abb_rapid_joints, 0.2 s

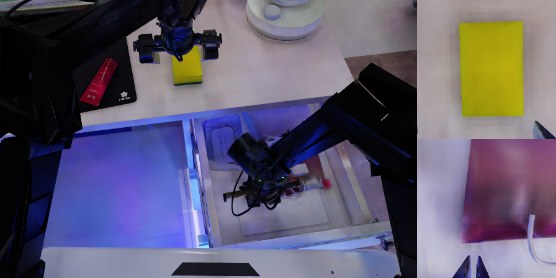R joints 42 127 53 -14 2 33, 228 -97 -135, 4 0 -100, 18 -98 1, 4. L joints -29 132 118 -58 -14 -32, 472 86 81, 35 5 -94, 11 -99 -1, 87. Camera -35 18 616, 50 1 -87, 1 -100 0
T_ROB_R: MoveAbsJ [41.9,126.6,53.2,-13.5,1.7,33.1], vmax, fine, tool0;
T_ROB_R: g_MoveTo 4.1;
T_ROB_L: MoveAbsJ [-29.4,131.9,117.8,-57.8,-14.0,-32.4], vmax, fine, tool0;
T_ROB_L: g_MoveTo 87.1;

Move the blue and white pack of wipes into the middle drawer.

T_ROB_R: MoveAbsJ [41.5,131.1,55.3,-13.7,0.0,34.3], vmax, fine, tool0;
T_ROB_R: g_MoveTo 3.9;
T_ROB_L: g_MoveTo 87.4;
